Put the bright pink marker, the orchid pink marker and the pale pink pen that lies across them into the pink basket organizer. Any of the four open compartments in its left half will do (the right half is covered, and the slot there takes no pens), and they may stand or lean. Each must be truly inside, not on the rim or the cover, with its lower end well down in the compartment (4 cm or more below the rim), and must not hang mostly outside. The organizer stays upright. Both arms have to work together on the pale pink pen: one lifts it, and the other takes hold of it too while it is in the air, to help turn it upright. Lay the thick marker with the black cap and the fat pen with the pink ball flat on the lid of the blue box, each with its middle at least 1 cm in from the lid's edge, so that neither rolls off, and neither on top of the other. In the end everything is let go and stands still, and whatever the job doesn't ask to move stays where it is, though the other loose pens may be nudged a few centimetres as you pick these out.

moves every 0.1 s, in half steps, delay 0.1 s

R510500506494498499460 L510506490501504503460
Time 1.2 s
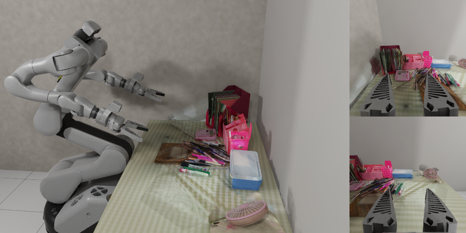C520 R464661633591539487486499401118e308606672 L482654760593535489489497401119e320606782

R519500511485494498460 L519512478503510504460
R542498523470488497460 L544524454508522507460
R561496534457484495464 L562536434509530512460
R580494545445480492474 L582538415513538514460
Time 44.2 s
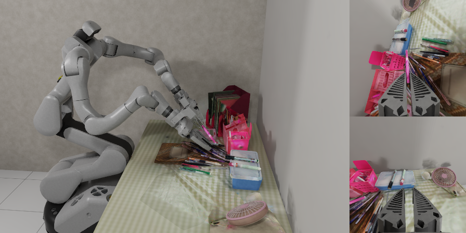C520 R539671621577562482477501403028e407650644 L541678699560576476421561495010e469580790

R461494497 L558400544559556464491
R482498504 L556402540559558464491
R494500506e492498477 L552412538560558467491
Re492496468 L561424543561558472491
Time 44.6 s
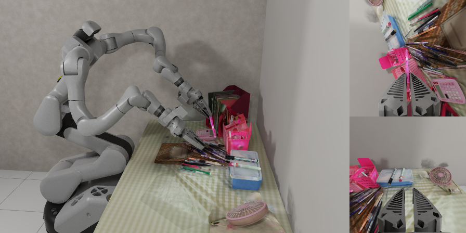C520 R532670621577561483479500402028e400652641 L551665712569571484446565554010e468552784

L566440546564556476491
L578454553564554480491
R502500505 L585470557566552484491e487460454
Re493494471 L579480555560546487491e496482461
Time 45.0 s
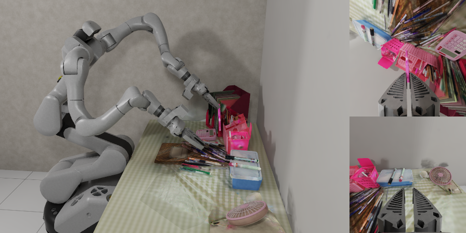C520 R532670620577561483479500402028e399651637 L566656724574566487485535592010e464535775

Re493494464 L566494555553540491491
R500500491 L547494535536528493491
R499502502 L529494518523518496491
L510500506512508500491
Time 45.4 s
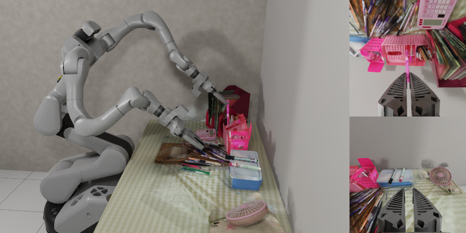C520 R532670620577561483479500402028e398651634 L579654734575565490510504599010e464534768

Re496496479 Le501504510
Re496496482 Le501504514
R500500496 L495506504
L496504503
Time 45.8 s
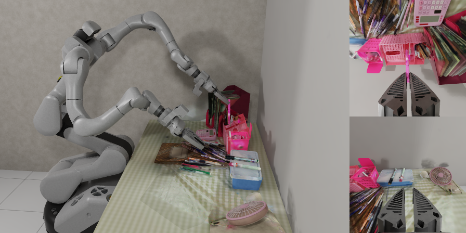C520 R532670621577561483479500402028e398650632 L580654734576565491512500599010e464534768

L497504501
hold
hold
hold
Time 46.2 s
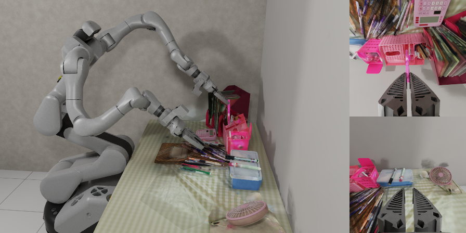C520 R532670620577561483479500402028e398650632 L580654735575565491512500599010e464534768

hold
L498508499
L498516499
L498536499
L498554499e520546513
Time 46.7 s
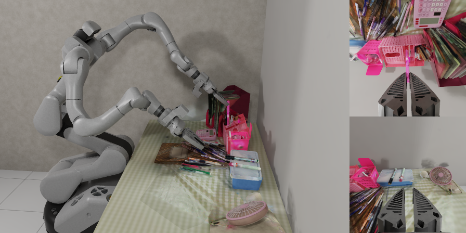C520 R532670621577561483479500402028e398650632 L579657734575565491512500599010e465536768

L498570499e524558514
L499582506
L498580503
L499574497
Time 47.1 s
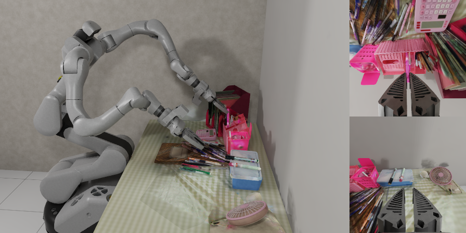C520 R532670621577561483479500402028e398650632 L579670735575565491512500599010e470546769

L499560497
L497548496e510544506
L500528496e507530513
L499520506
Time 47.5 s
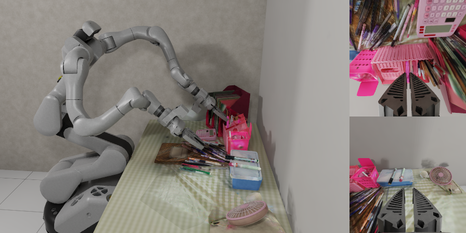C520 R532670621577561483479500402028e398650632 L579681734575565490513500599010e472555768

L498510503
hold
hold
hold
